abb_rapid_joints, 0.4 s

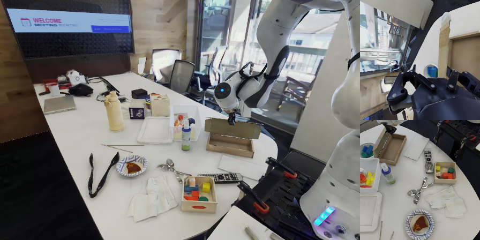R joints -30 34 8 -123 -109 136 46, 528 -322 200, 22 -76 -62, -37 52 -77, 87. Camera 36 527 642, 67 -59 -46, -65 -76 2
MoveAbsJ [-30.2,34.1,8.4,-123.0,-109.3,136.0,45.9], vmax, fine, tool0;
g_MoveTo 87.4;

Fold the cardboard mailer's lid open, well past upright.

MoveAbsJ [-39.2,45.0,8.7,-104.2,-91.7,150.3,18.9], vmax, fine, tool0;
